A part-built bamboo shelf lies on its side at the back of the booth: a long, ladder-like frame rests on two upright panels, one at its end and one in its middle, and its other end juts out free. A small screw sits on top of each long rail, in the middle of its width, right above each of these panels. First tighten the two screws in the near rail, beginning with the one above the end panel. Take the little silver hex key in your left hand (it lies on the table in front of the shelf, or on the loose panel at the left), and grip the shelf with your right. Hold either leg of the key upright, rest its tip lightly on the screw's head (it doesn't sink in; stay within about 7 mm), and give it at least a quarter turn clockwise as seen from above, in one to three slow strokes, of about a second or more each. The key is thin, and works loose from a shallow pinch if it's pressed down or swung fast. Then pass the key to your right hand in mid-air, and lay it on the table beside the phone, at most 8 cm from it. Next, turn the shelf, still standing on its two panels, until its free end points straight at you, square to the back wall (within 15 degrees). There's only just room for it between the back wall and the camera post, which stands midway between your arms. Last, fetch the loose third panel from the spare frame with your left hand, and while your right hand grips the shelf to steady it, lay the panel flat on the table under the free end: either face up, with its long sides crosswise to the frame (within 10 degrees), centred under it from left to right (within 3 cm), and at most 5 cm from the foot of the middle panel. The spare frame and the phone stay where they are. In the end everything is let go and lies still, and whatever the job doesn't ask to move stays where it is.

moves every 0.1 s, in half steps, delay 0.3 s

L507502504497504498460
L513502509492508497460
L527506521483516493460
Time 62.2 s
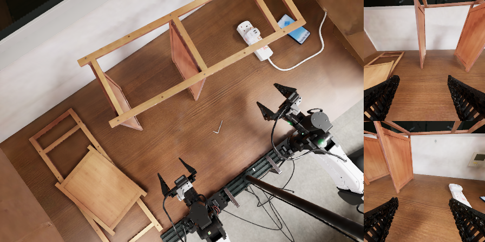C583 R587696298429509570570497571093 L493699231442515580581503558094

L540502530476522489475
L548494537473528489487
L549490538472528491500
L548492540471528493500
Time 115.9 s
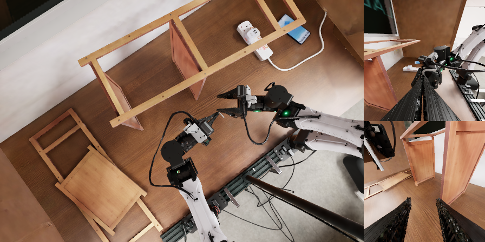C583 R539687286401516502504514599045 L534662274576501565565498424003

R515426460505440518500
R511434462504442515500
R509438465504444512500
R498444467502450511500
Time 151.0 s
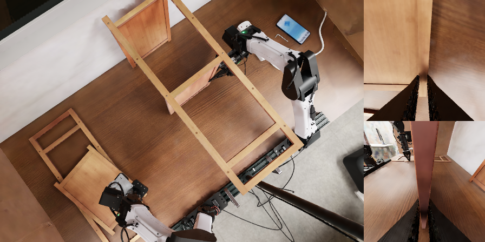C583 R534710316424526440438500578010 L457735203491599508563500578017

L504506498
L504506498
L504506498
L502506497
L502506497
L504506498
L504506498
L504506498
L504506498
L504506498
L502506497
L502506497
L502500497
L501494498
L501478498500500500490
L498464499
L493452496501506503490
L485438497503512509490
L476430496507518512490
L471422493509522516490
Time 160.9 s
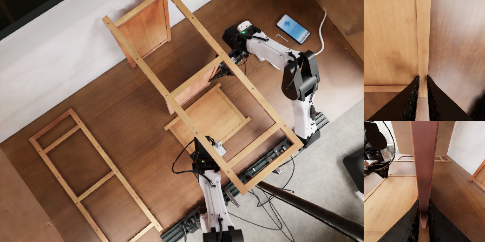C583 R534710315424526440438500578010 L530736235510599505564498423017

L510494517506502494490
L512494515506502494490
L512494515506502494490
L512494515506502494490
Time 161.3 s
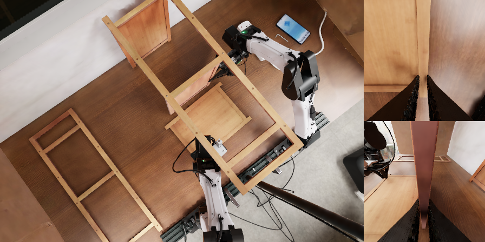C583 R534710315424526440438500578010 L531736236510599506563498423017

L510494514506502494490
L510494514506502494490
L510494514506502494490
L510494514506502494490
L510494514506502494490
L510494514506502494490
L510494514506502494490
L510494514506502494490
L506494509506502494521
L501494506506502494521
L501496506505502496516
L499496502
L499496502
L499496502
L499496502
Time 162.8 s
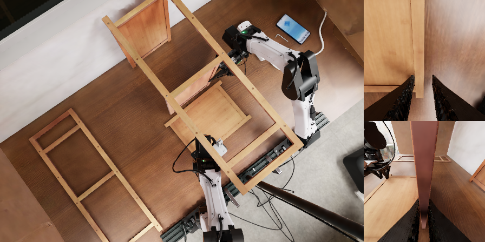C583 R534710315424526440438500578010 L531736237512599507563498422036

L499496502
L499496502
L499496502
L499496502
L499496502
L499496502
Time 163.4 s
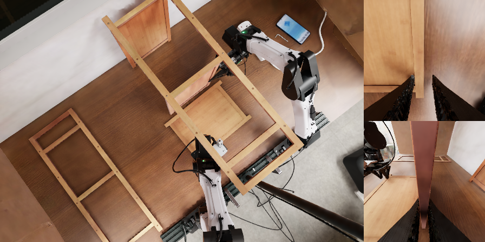C583 R534710315424526440438500578010 L531736237512599507563498422036

L499496502
L499496502
L499496502
R500500500500500500537 L492480504506506499500
R500500500500500500537 L487466506507510500500
R499500502503500502524 L465450498509512501500
R499498502504500505500 L447436493513512502500
R499498502506500506500 L433426499518514502500
R498496503506500506500 L451436515519514503500
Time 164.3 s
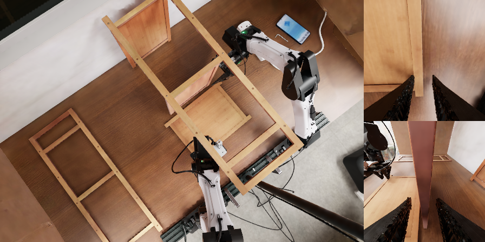C583 R534710315425526439438503578045 L530736234513599505561496421037

R501492506503500502500 L450442510517508504500
R506492506 L442442497512498503500
R506492509501500498500 L427438487511490502500
R505494511 L441444502514494504500
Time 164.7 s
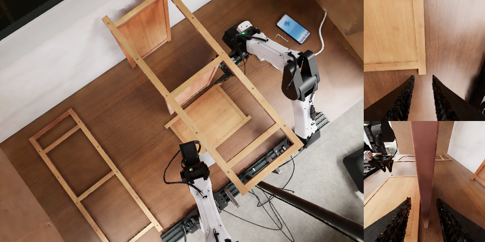C583 R534711315425526439438503578046 L522730230514599504559495419037

R519490525506510492500 L464458514516502506500
R537488539504520483500 L482466519513506506500
R557478541501532474500 L489470519513504506500
R559460537501536474500 L488470521513500506500
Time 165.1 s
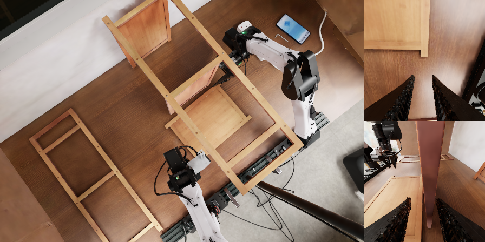C583 R535711314425526439438507578046 L513725225515599504564493423037

R543456522500528478500 L488470521511500505500
R535462512499526483500 L488470521511500505500
R530474508501522488500 L492476516509500504500
R529476503501522488500 L494486508506500502500
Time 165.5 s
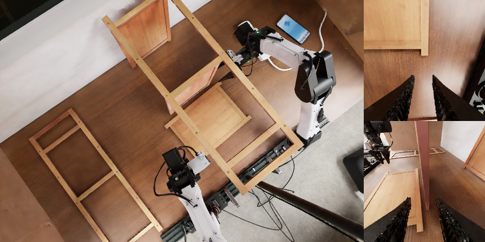C583 R543710320420535451450508586046 L513725225515599504562494422037

R526472508503520492500 L499494502
R522472507503516495500
R519474508506512499500
R517476507511510502500
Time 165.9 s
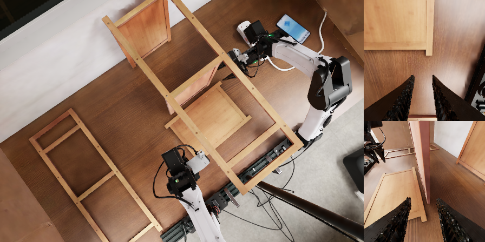C583 R547708320418540460460509591046 L512722227513599509562499422037

R517472507514510504500
R516468506514508504500
R511472505511506502500
R507480504506504502500
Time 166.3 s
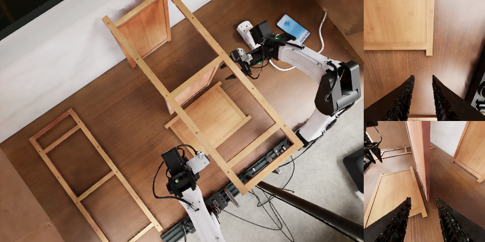C583 R549706321416542466466507594046 L512721227513599509562499422037

R506486506504504501500
R504486505
R504484505506502502500
R504484505506502502500
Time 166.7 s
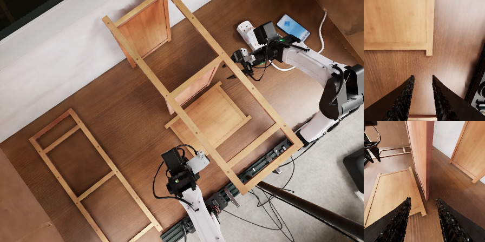C583 R550704321415542469467504594046 L512721227513599509562499422037

R504484505
R502490504
R502496501
hold
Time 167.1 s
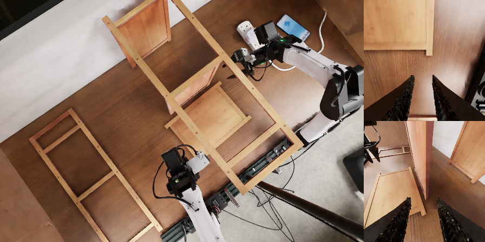C583 R551703321414542470468503595046 L512721227513599509562499422037

hold
hold
hold
hold
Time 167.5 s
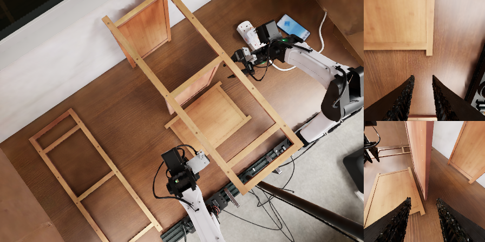C583 R551702321414542471468501595046 L512721227513599509562499422037

hold
hold
hold
hold
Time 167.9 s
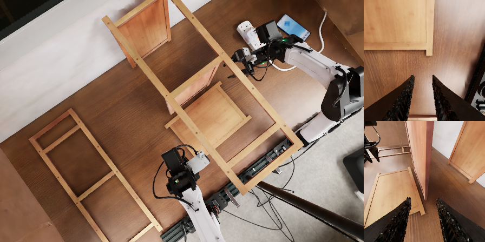C583 R551702321414542471468501595046 L512721227513599509562499422037

hold
hold
hold
hold
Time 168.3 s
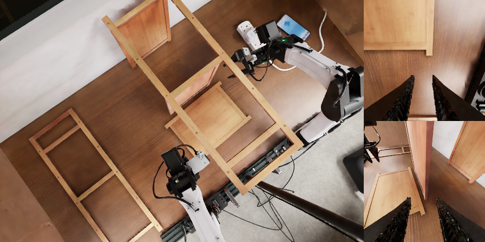C583 R551702321414542471468501595046 L512721227513599509562499422037

hold
hold
hold
hold
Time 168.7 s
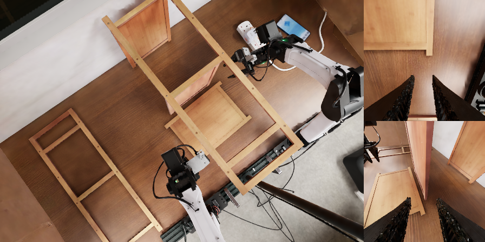C583 R551702321414542471468501595046 L512721227513599509562499422037

done
